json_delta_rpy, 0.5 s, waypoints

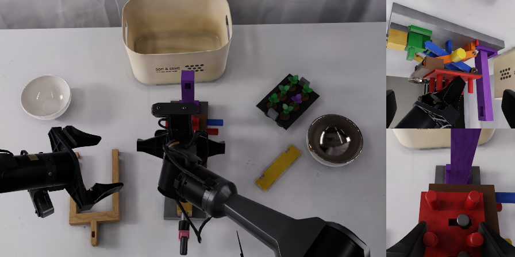R 405 5 132, 66 -2 -75, -5 -100 -2, 49. L 329 151 176, 33 -70 -63, 90 43 0, 99. Camera -3 -4 968, 45 -1 -89, -3 -100 0

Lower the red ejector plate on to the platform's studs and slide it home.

{"right": {"position": {"x": 6.5, "y": -4.9, "z": -0.9}, "rotation": {"roll": -0.2, "pitch": 0.0, "yaw": -0.5}, "grip": 0.42}, "left": {"position": {"x": 0.0, "y": 0.1, "z": 0.2}}}
